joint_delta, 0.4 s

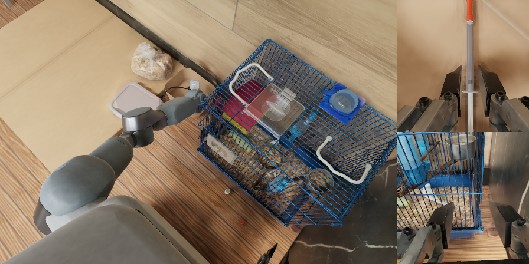R joints -139 70 34 139 15 5 12, 249 -252 359, 91 0 -42, 0 -100 0, 41. L joints 21 -68 22 -22 -92 15 -32, 618 450 20, 36 33 -87, 68 -73 1, 17. Camera 133 -1 1197, 27 24 -93, 66 -75 0

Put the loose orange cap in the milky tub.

R500500500500500500500499 L530555484376479510431501
